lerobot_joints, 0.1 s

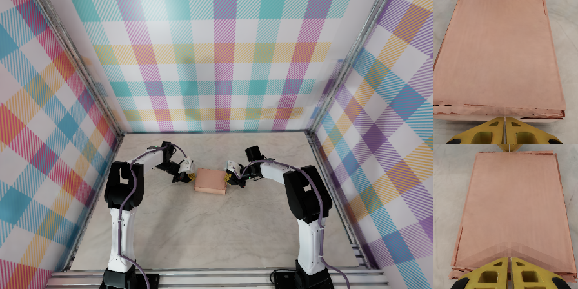R joints 18 122 77 -19 -47 -56, 401 -52 54, 6 79 -61, 100 -8 0, 0. L joints -9 134 98 -52 51 86, 419 110 41, -11 -77 -63, -99 12 3, 0. Camera -56 -8 860, 64 0 -77, -1 -100 -1
{"right_j1.pos": 17.5, "right_j2.pos": 121.5, "right_j3.pos": 76.8, "right_j4.pos": -18.7, "right_j5.pos": -47.4, "right_j6.pos": -56.1, "right_grip.pos": 0, "left_j1.pos": -8.8, "left_j2.pos": 134.1, "left_j3.pos": 98.0, "left_j4.pos": -51.9, "left_j5.pos": 51.2, "left_j6.pos": 86.5, "left_grip.pos": 0}

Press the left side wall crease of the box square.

{"right_j1.pos": 17.3, "right_j2.pos": 120.7, "right_j3.pos": 78.0, "right_j4.pos": -22.7, "right_j5.pos": -46.5, "right_j6.pos": -55.9, "right_grip.pos": 0, "left_j1.pos": -7.9, "left_j2.pos": 134.8, "left_j3.pos": 98.3, "left_j4.pos": -52.5, "left_j5.pos": 51.1, "left_j6.pos": 87.9, "left_grip.pos": 0}
